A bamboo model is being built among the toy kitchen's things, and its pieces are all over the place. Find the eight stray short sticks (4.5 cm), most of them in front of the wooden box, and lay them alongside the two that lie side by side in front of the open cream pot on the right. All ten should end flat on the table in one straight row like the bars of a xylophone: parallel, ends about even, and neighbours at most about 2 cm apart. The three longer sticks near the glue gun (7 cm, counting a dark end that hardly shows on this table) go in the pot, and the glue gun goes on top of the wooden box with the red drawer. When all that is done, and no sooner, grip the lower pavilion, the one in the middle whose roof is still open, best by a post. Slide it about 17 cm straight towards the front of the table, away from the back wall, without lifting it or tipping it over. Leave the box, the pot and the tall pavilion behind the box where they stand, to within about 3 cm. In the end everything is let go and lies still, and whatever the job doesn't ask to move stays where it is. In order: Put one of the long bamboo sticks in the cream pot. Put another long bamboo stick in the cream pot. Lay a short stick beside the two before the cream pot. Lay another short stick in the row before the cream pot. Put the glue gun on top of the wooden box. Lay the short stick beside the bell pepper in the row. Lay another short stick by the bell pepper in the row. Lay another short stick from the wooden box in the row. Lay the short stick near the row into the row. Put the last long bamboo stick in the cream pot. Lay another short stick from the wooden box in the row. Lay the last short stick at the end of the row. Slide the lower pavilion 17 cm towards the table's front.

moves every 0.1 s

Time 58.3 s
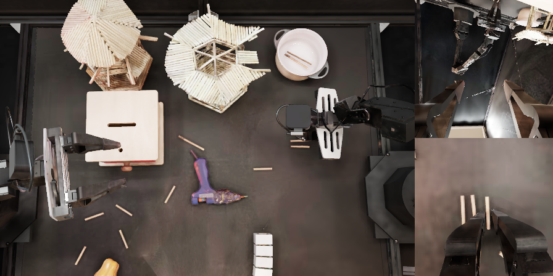C582 R560717286466594497499503600007 L469658262598510519479522595058

R500480500
R504471503501495499500
R508468508502491499500
R515479512502485498518
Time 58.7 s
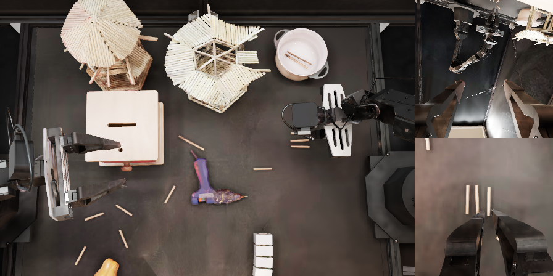C582 R563710286469595493490504599011 L469658262598510519479522595058

R521490514502481497518
R522498514502480496511
R519500512501480496500
R515501511502479496500
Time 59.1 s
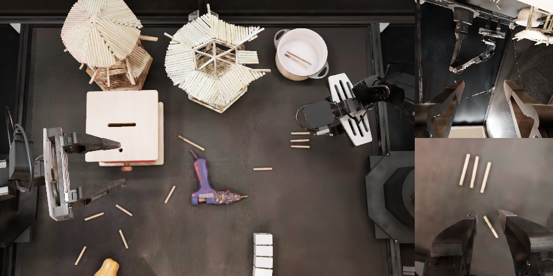C582 R570709290476596488465503594025 L469658262598510519479522595058

R513501510502478496500
R511501509503479496500
R511502508503479496500
R509502507503480497500
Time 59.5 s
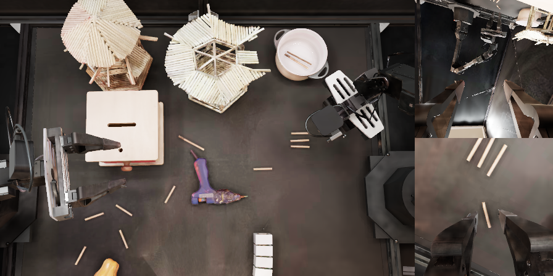C582 R575711292484598485441503581025 L469658262598510519479522595058

R508502507503483497500
R506501507502487498500
R504501506502492499500
R504502506501496500500
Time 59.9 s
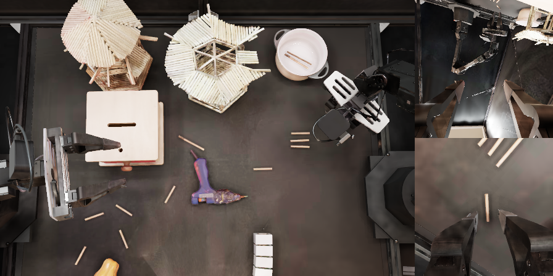C582 R578712293489598484430504571025 L469658262598510519479522595058

R504504506501497500500
R503503505
R501502502
hold
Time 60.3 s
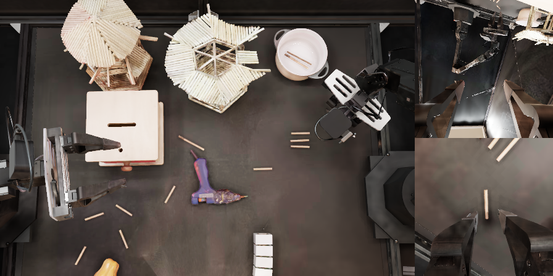C582 R578713295489598485429503570025 L469658262598510519479522595058

hold
hold
R499502500
R499505500
R499507499
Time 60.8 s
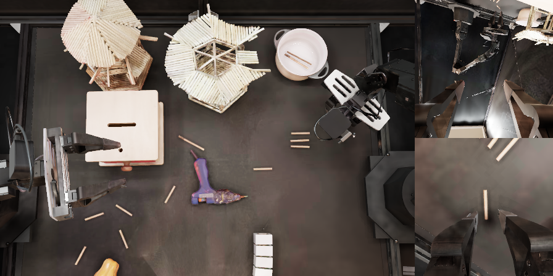C582 R578714295489598485429503570025 L469658262598510519479522595058

R499509498
R498509497
R498508497
R498507497
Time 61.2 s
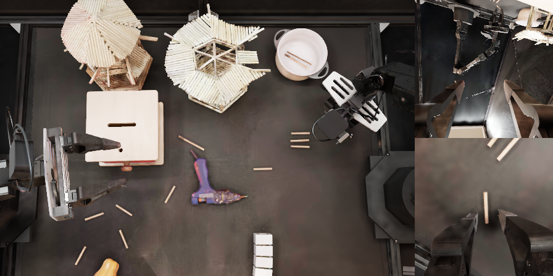C582 R578717295489598485429503571025 L469658262598510519479522595058

R498506497
R499505497
R498504497
R498503497
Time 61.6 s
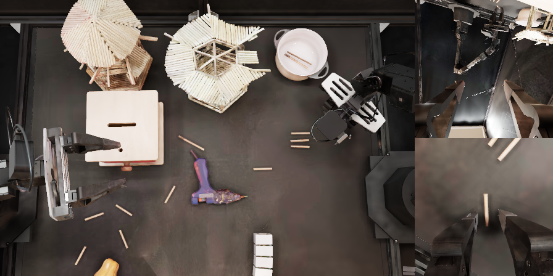C582 R578718295489598485429503571025 L469658262598510519479522595058

R499502497
R500500500500500500500
R500500500
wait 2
R500500499500500500475
R500500499500500500475
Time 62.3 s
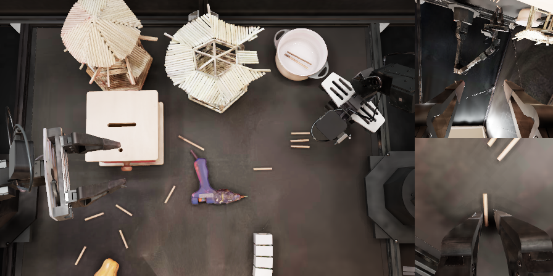C582 R578718295489598486429502571008 L469658262598510519479522595058

R500500499500500500487
hold
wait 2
R500495499
R500490499
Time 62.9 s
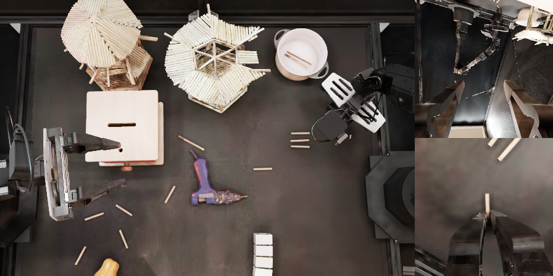C582 R579718295489598485429503570003 L469658262598510519479522595058

R500479500
R499470502
R497476504
R497487504
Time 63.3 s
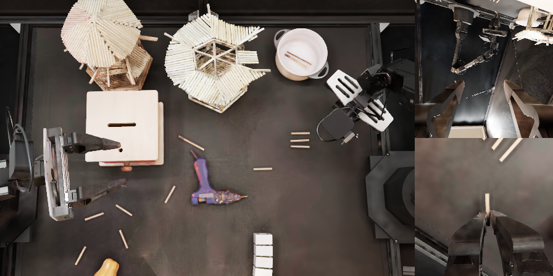C582 R579711294489598484429504570003 L469658262598510519479522595058

R497494504
R497495504
R497496504
R496496505
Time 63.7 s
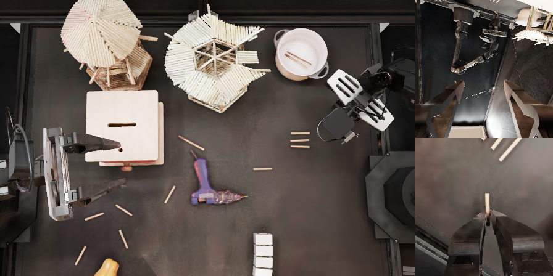C582 R579711294489598485429503570003 L469658262598510519479522595058

R497497504
R498498502
hold
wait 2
R492493499500503500497
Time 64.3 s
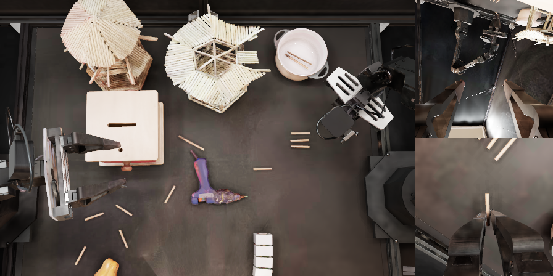C582 R578710295489598485430502571003 L469658262598510519479522595058

R485487496500506500497
R473487494500512500497
R466491492500517500497
R464496492500519500497
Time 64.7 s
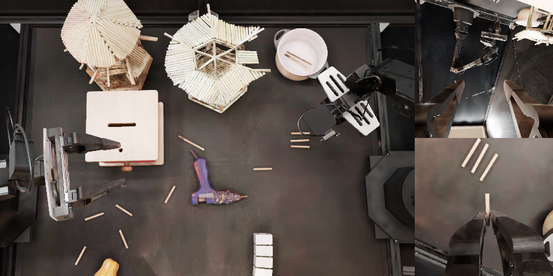C582 R569706292487598487444503583003 L469658262598510519479522595058

R468501493500520500497
R474506495500521500497
R478509496500521500497
R486512499501521500497
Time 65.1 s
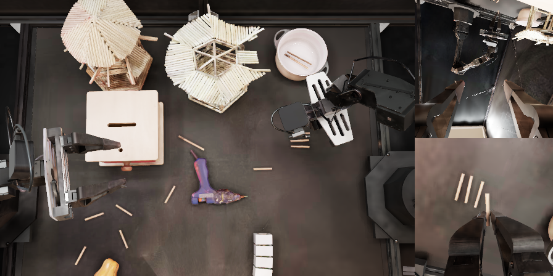C582 R561708290485598491469504595003 L469658262598510519479522595058

R492514501501521500497
R497515501501521500497
R501516499500521500497
R502515498500514500497
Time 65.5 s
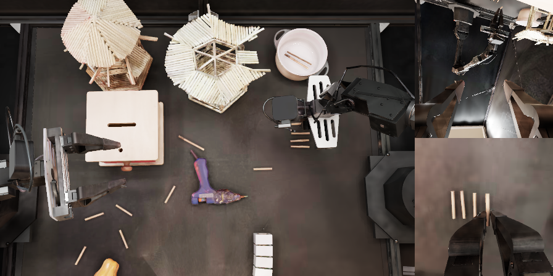C582 R559712290483598497495502600003 L469658262598510519479522595058

R503514498500507500497
R503512499
R502511498
R502511498
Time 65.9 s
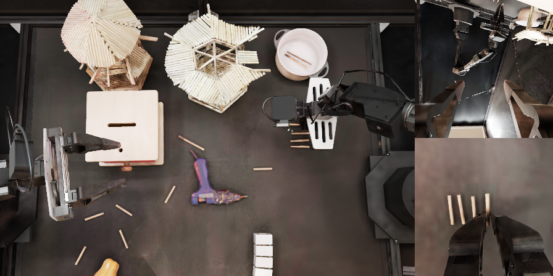C582 R559715291483598498499502600003 L469658262598510519479522595058

R502511498
R502509498
R502507497
R503505497
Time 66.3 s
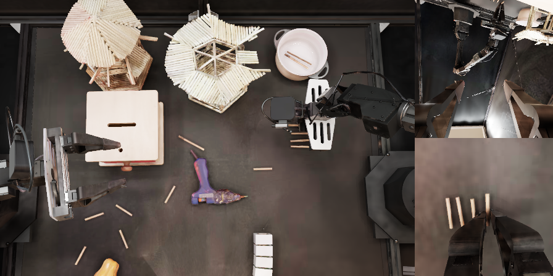C582 R559717291482598498500502600003 L469658262598510519479522595058

R503504497
R503503498
R503503498
R502502499
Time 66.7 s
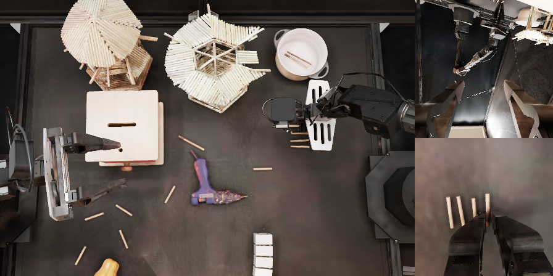C582 R560717290483598498500502600003 L469658262598510519479522595058

hold
hold
hold
hold
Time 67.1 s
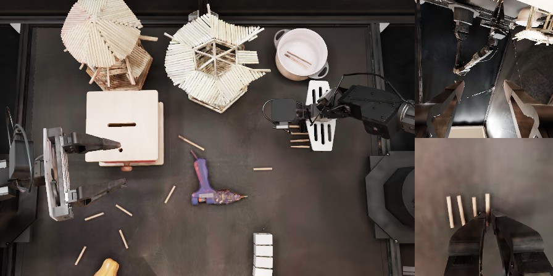C582 R560717290483599498500502600003 L469658262598510519479522595058

R500500500500500499514 L507502499504501505500
R500500500500500499506 L515504499507503509500
R500490500 L523504498510505513500
R499478500 L526504499512506515500
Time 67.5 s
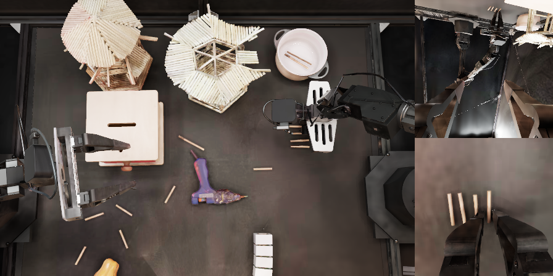C582 R561716289485599497499503600008 L473660262596521517481511598058

R506468504500505500500 L525504499513506514500
R513463509501509500500 L523504499512506513500
R515469510501510499500 L517502498508505510500
R522475514501512498518 L515501499507504509500
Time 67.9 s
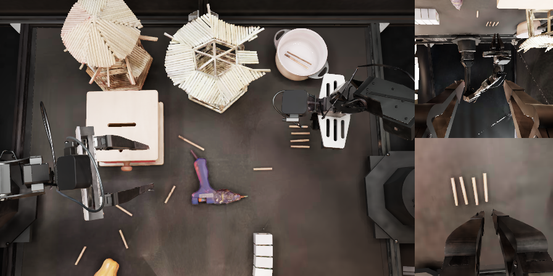C582 R565707290486599497507504600011 L480664261593535513487495599058

R529479516501514498518 L516501499508505508500
R533480518501516497511 L517501499508505509500
R536482517500519496500 L518503499510507511500
R538484516499522495500 L519504499511508512500
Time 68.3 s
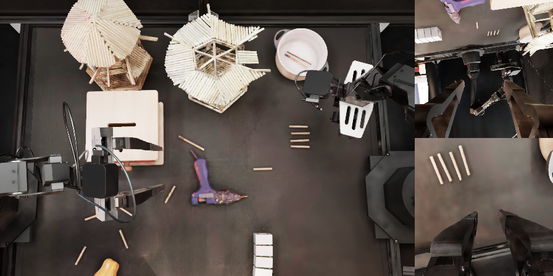C582 R577701295491600499526503597025 L485667261588547511497483598058

R526488512500515497500 L514501500507505508500
R521489512500516497500 L514502499507506508500
R520488511499519497500 L516503500509508510500
R524487513499523496500 L518505499510510513500
